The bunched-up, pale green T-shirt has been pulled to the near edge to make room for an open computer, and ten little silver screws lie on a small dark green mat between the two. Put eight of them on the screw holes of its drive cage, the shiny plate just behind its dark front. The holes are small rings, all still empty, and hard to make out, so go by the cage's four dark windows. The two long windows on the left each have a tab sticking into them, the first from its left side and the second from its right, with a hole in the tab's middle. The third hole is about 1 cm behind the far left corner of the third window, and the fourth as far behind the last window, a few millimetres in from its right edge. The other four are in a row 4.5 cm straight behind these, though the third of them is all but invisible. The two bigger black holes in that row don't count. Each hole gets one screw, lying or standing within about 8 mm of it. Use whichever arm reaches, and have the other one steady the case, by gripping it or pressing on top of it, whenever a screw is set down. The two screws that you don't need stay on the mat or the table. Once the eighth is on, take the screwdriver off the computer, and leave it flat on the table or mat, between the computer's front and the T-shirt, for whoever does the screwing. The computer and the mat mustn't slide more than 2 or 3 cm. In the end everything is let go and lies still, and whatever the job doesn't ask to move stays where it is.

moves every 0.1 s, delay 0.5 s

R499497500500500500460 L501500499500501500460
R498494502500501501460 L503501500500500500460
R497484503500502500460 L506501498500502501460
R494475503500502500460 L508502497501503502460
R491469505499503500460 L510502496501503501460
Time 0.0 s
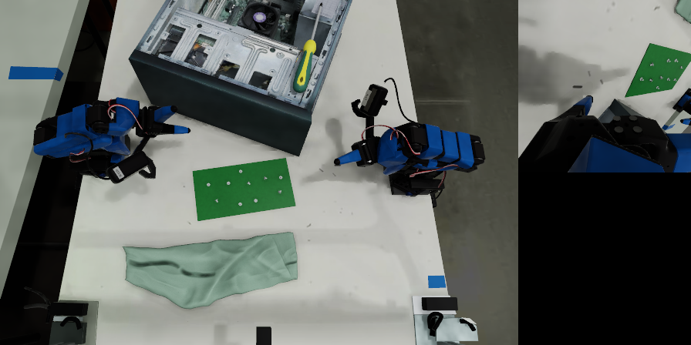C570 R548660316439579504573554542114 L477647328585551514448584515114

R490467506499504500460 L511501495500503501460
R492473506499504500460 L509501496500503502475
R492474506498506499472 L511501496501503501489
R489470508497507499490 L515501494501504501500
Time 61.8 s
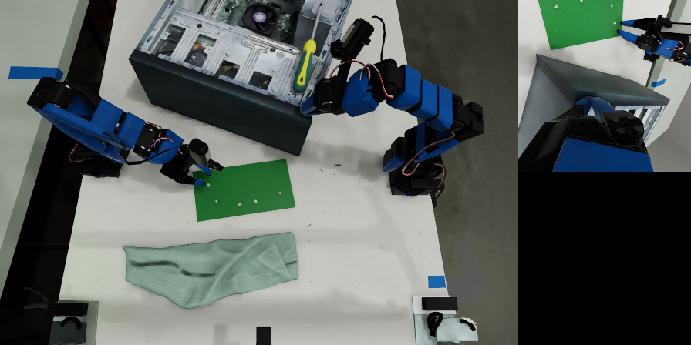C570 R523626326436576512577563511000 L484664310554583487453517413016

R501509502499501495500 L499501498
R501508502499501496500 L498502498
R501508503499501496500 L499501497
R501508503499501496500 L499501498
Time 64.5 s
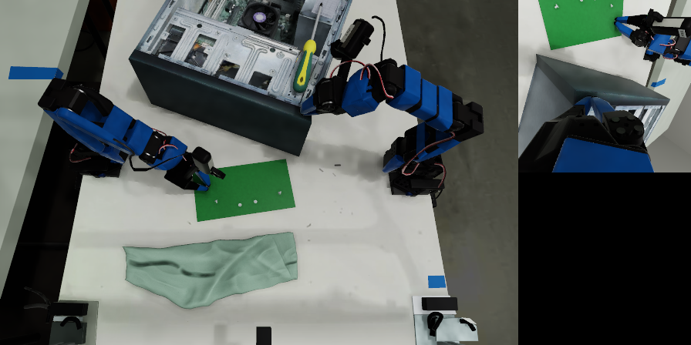C570 R523626326436576512577563511000 L485668308554583485451517415004

R501508503499501496500 L503448527499485495496
R501508503499501496500 L502451532499482495496
R501508502499501496500 L502456534499481495496
R501509502499501496500 L501463536500480496496
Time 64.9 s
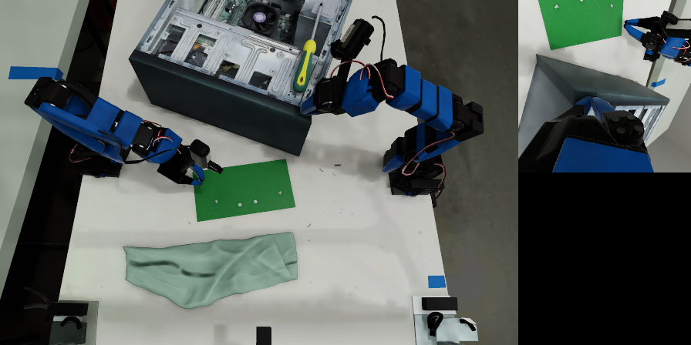C570 R523626326436576512577563511000 L483659310550586488452516414004

R501508502499501496500 L500468536500480497496
R501508502499501495500 L499475535500481498496
R501509502499501495500 L499478534501482497496
R501508502499501496500 L498486524501488498496
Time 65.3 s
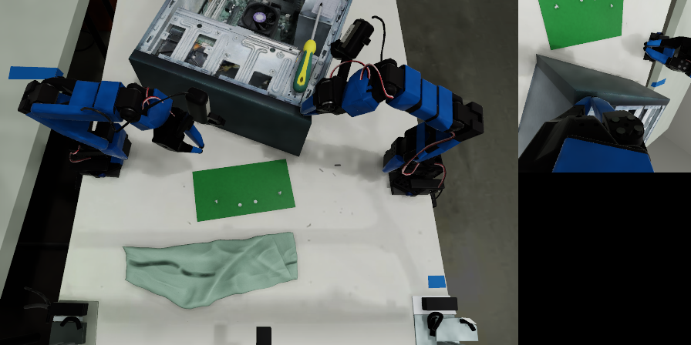C570 R523626326436576512577563511000 L484640321554584498472516405004

R501508503499501496500 L498489525501488498496
R500508503499501496500 L497488533500484498496
R501508503499501496500 L497490526500487499496
R501508502499501496500 L498495526500488499496
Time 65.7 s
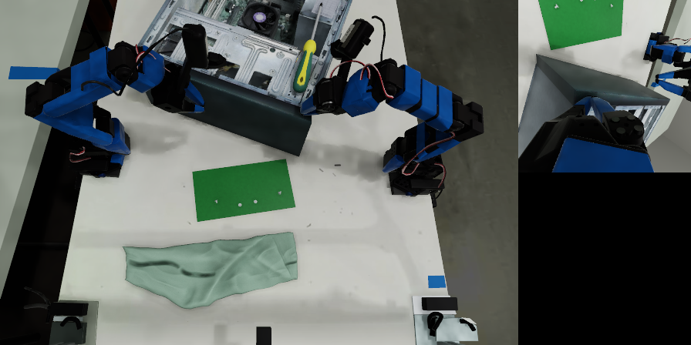C570 R523626326436576512577563511000 L484629335555583513499517401004

R501509502499501496500 L498497532501486498496
R501509502499501496500 L497497531501487498496
R501509502499501495500 L498500524501490498496
R501509502499501495500 L498502520501492498496
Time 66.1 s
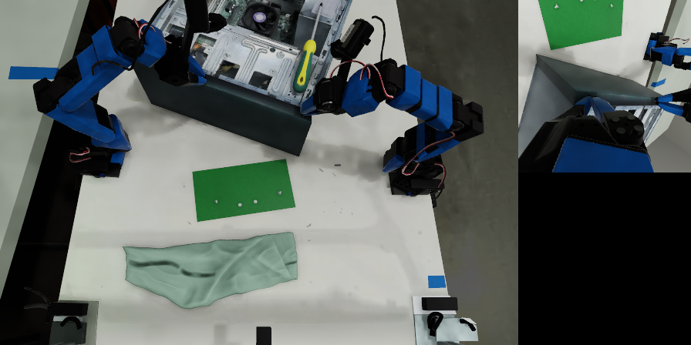C570 R523626326436576512577563511000 L484625347552582523517517403004

R501509502499501495500 L499502517502494498496
R501509502499501495500 L499502514501495498496
R501508502499501496500 L498501512501495498496
R501508503499501496500 L498500510501496498496
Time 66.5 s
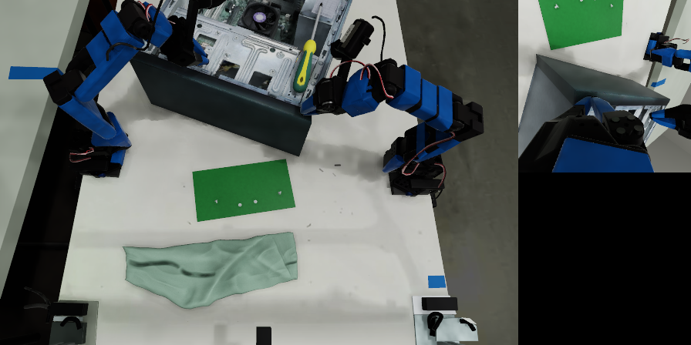C570 R523626326436576512577563511000 L483626357546583530533516407004

R501509502499501496500 L499498507501497499496
R501508503499501496500 L498500506
R501509502499501495500 L498500507501497498496
R501508502499501496500 L498499508502497497496
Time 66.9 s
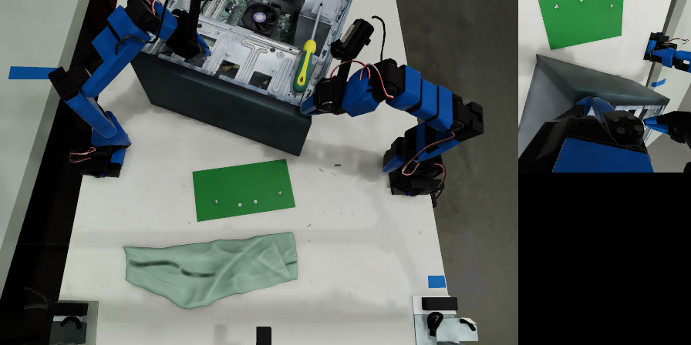C570 R523626326436576512577563511000 L483628363545583534539516409004

R501508502499501496500 L498501508501497499496
R501508502499501496500 L498500506501497499496
R501508502499501496500 L498498504
R501509502499501495500 L498496502
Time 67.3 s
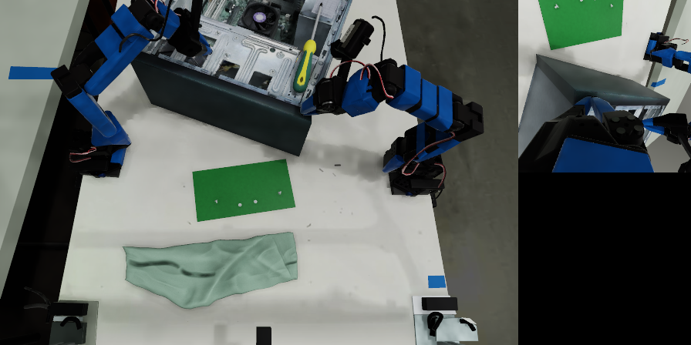C570 R523626326436576512577563511000 L483629365544583535541516410004

R501508502499501496500 L498496503
R501508502499501496500 L498497503
R501509502499501496500 L498496503
R501508502499501496500 L499497502
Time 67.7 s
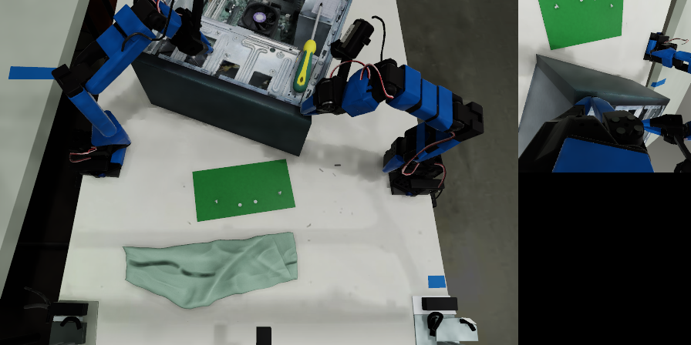C570 R523626326436576512577563511000 L483630367543583536543516411004

R501508502499501495500 L499498501
R501509502499501495500 L499498501
R501508502499501496500
R501508502499501496500
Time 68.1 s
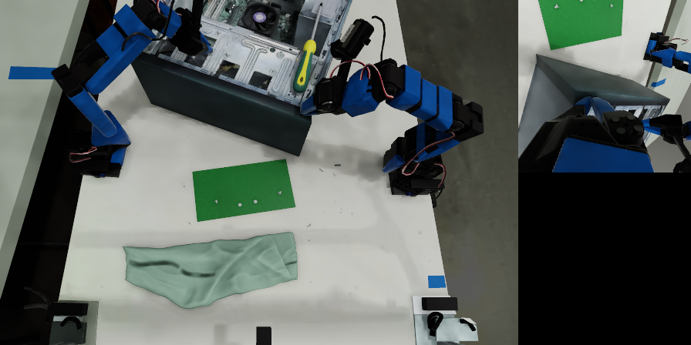C570 R523626326436576512577563511000 L483631367543583536543516411004

R500508503499501496500
R500508503499501496500
R501508502499501496500 L500503500
R501508502499501496500 L499506501
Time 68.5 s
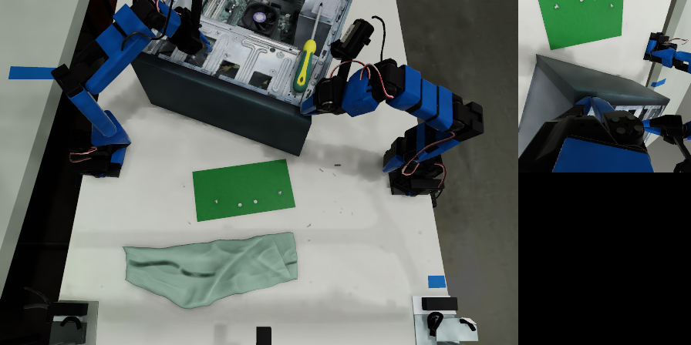C570 R523626326436576512577563511000 L482631368543583536544516412004

R501508502499501496500 L499507500
R501508502499501496500 L499505500
R501508502499501496500 L500502500500500500514
R501509502499501495500 L500501499499500500514
R501508502499501496500 L500501499499500500511
R501508503499501496500
R501508502499501496500
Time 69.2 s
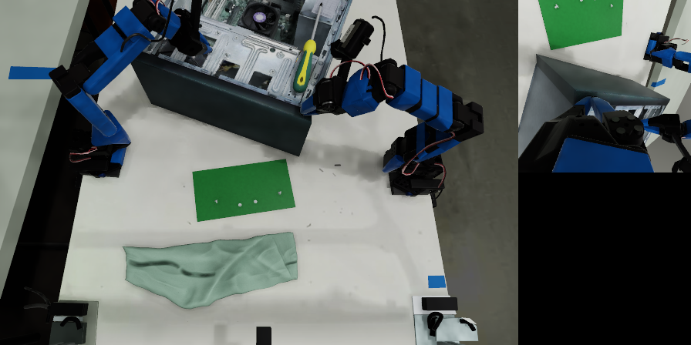C570 R523626326436576512577563511000 L482632368543582537545516412004

R501508502499501496500
R501509502499501495500
R501508502499501496500 L500498500
R501508503499501496500 L500494500
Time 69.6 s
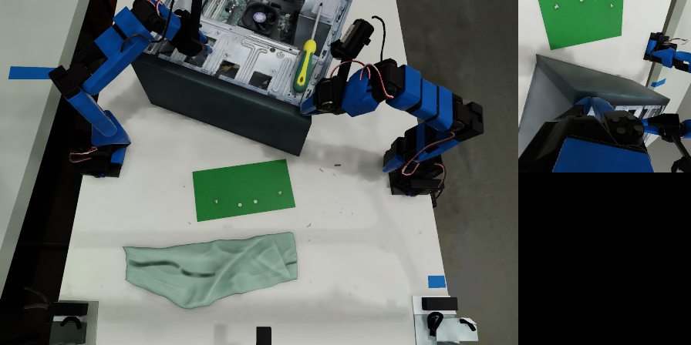C570 R523626326436576512577563511000 L482632368543582537545516412016

R501508502499501496500 L504488489500505500500
R501508502499501496500 L506484479500509500500
R501509502499501496500 L509485470500512500500
R501508502499501496500 L510488466501515500500
R501509502499501495500 L507490474501512499500
R501508502499501496500 L507494473500512500500
R501508502499501496500 L509496466500515500500
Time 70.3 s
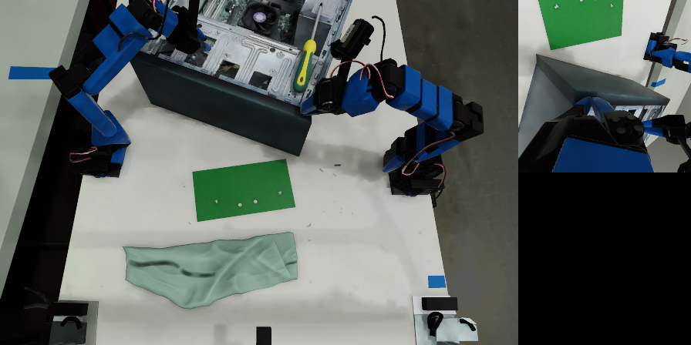C570 R523626326436576512577563511000 L482629367544582537544516412016

R501508502499501496500 L507498474500512500500
R501509502499501495500 L506502475500512501500
R501509502499501495500 L507506467500516502500
R501508502499501496500 L506504474500512501500
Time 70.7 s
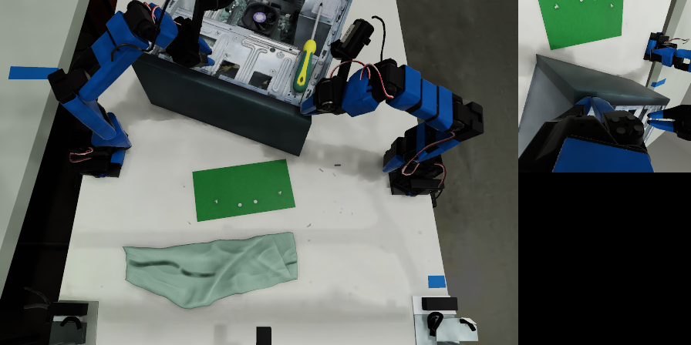C570 R523626326436576512577563511000 L486625354549582528526516405016

R501508503499501496500 L506506476500511500500
R501508503499501496500 L509508469500515500500
R501508503499501496500 L506507474500512501500
R501508502499501496500 L506509476500511500500
